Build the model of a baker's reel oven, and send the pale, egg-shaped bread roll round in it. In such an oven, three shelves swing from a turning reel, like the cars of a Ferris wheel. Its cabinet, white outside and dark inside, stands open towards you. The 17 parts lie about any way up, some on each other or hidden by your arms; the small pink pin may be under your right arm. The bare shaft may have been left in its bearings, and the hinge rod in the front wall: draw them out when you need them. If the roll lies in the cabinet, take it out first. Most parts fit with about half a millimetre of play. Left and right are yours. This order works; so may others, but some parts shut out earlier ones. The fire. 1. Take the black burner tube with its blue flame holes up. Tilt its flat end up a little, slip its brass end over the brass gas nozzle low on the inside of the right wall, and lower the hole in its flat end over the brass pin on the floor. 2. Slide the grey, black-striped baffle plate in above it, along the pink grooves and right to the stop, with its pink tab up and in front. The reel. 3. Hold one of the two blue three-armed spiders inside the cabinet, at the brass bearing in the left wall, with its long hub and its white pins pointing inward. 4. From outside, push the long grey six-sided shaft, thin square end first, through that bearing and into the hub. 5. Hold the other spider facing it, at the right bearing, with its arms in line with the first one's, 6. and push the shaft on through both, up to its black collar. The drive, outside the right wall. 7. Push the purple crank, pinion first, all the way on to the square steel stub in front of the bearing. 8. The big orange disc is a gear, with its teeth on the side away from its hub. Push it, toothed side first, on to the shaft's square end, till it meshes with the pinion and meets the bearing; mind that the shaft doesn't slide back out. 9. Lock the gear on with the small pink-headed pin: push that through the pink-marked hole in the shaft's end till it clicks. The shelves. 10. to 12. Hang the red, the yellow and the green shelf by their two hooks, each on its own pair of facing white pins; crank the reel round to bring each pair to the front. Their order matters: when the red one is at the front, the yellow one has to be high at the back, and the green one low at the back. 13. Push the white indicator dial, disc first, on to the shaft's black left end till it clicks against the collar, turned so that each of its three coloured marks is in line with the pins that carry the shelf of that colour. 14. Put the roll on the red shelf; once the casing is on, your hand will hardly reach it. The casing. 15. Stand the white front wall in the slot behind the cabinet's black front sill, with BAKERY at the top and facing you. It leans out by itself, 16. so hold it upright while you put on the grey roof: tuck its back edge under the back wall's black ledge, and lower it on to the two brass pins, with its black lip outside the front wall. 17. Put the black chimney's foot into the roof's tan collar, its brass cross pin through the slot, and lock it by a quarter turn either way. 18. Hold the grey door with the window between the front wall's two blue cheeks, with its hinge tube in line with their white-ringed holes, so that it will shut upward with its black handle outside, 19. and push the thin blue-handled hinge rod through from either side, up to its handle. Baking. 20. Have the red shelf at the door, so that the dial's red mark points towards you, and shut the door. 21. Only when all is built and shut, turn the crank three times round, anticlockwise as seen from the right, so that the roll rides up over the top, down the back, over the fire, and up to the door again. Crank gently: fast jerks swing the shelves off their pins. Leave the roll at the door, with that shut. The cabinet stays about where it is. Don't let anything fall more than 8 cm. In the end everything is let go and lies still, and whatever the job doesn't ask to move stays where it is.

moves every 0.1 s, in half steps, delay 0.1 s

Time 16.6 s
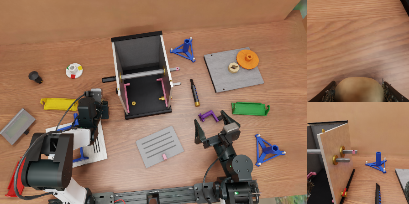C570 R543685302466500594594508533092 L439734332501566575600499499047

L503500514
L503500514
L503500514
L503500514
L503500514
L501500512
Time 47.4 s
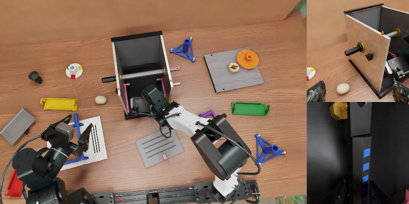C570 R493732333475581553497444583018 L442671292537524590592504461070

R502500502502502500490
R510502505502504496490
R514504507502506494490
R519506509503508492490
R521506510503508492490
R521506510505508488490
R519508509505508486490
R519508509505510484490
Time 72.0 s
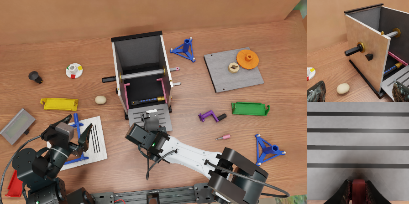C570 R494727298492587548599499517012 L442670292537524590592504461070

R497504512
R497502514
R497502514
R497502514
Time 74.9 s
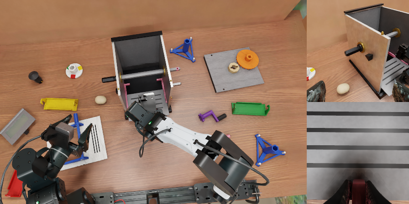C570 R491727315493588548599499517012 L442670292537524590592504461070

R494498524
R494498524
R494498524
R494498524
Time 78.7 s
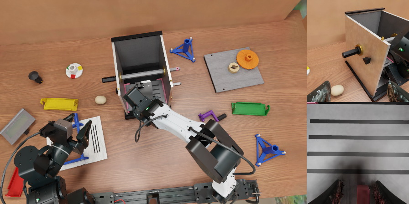C570 R488726327491586550598500518030 L443670295537523590593492464058

R513490465 L494540530468478450494
R522472451498496500500 L492538529468476448494
R524450440502492502500 L494538530468476448495
R529428438508486505500 L494536528471478452500
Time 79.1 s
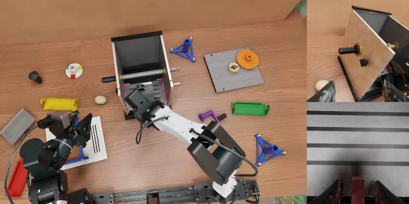C570 R490725324493587549598498518030 L443672299536526590590466474049

R532422440510482505500 L494536524471480454500
R534438444508480503500 L495532518477482462500
R538446445510476501500 L497528518479484464500
R542450441512472501500 L497526518480484466500
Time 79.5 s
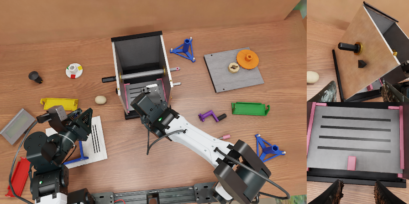C570 R495712318486583554597501524030 L443675303535528589582445485048

R543446439514468501500 L497528518478484466500
R544444441516466503500 L499528520479484464500
R548450441518466503500 L499526520479484464500
R544466447514468503500 L499522518480486466500
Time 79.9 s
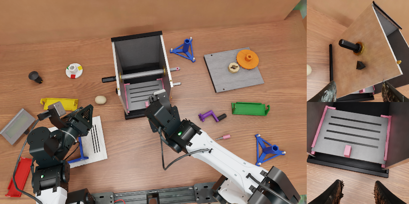C570 R502702311477577560593500537030 L443678306534531589572431496048

R553470464514472507500 L499520518480484466500
R560472472513476511500 L498518522483484465500
R552478476509478511500 L499512520484486469500
R547474481511478515500 L497512518484486469500
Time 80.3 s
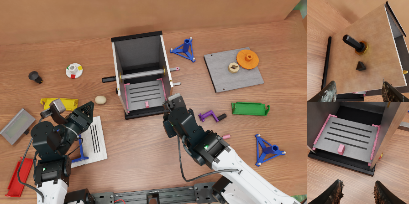C570 R512693308468568566590500544030 L442681309534534587560420508048

R549478490509480519500 L499510520484486469500
R551478490511480521500 L500506522486486469500
R545470485515478521500 L500504522484486467500
R542468479519476519500 L498502524484484467500
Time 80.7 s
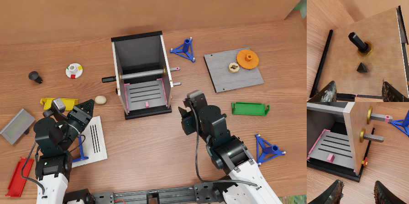C570 R524686310461558571589505544030 L442685312535537586546413519048

R534470476519474517500 L498496524486484469500
R530468468525474516500 L500492528488484467500
R529468462529474512500 L498490532489484465500
R517474463525474510500 L498492528490486469500
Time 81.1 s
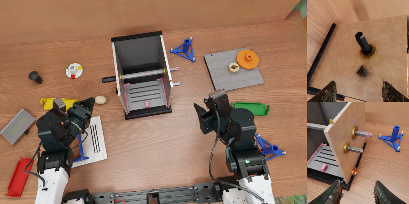C570 R536677310457544579589505546030 L443688314535539585529409530048

R509478463526474506500 L500494528486484467500
R507480460526476504500 L500494530485484463500
R498494466518478501500 L500490526490486471500
R488498469514478501500 L502494532490486471500
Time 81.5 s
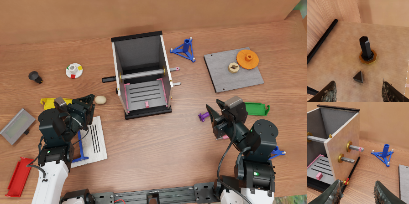C570 R543669307454529584587498549030 L442690317536541584511409540048

R486506473510480501500 L505496538492488473500
R488508477506486502500 L504496534492490477500
R485512481502486502500 L506496532495490484500
R485516485500488504500 L506492532499492490500
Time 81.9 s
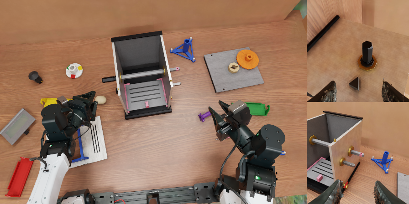C570 R544667305450524583585494552030 L443692321538541583498411545048

R487518487498490504500 L506494532499494492500
R487520489498492504500 L502494530498494494500
R489518489498492502500 L502490526500494496500
R489520489496492502500 L502490526
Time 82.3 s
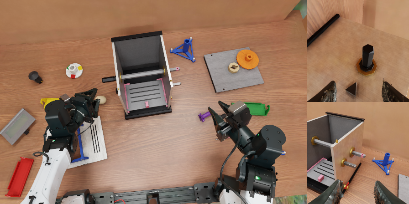C570 R543667305449523583584494553030 L445694324538542583493412548048

R489518489496492502500 L502490526
R489518489496492504500 L502492526
R489518489496492504500 L500490522
R489518489496494504500 L499488518
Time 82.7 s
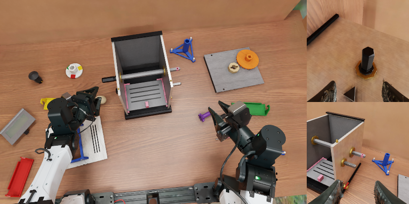C570 R543667305449523583584493554030 L445695326538542583492413548048

R489518489496494504500 L499486516
R489518489496494504500 L499484514
R491518489496494504500 L499484514
R491518489496494504500 L497486514
R491518489496494504500 L499486514
R489518489496494504500 L499486514
R489518489496494504500 L499486514
R489518489496494504500 L499486514
R491518489496494504500 L499486514
R491518489496494504500 L497488512
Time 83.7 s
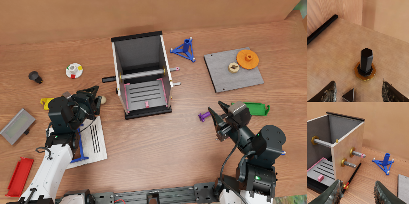C570 R543667305449523583584493554030 L445694327537541583491412547048

R491518491496494504500 L498494506
R491516491496494504500
R491516491496494504500
R491514491496494504500
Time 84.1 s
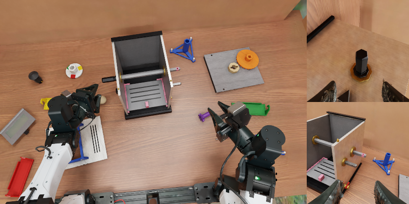C570 R543667304448523583584493554030 L445693328536541584491412547048

R491514491496494504500
R491514491496494504500
R491516491496494504500
R491514491496496504500
R492512493
R494510494
R496512496
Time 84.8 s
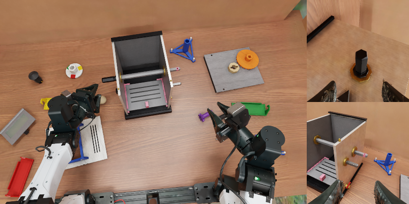C570 R543667304448523582583494555030 L445693328536541584491412547048

R496512496
R496512496
R496512496 L502500506
R496512496 L503502510
R496510496 L509506521496500500500
R496504498 L510510529492500497500
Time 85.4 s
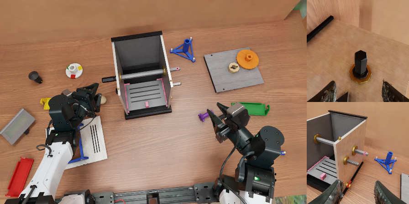C570 R543669304448524582583494555030 L446693330537541584492412547048

R496502498 L513514537490500497500
L513520537490498497500
L510518523490498499500
L507518521492498499500
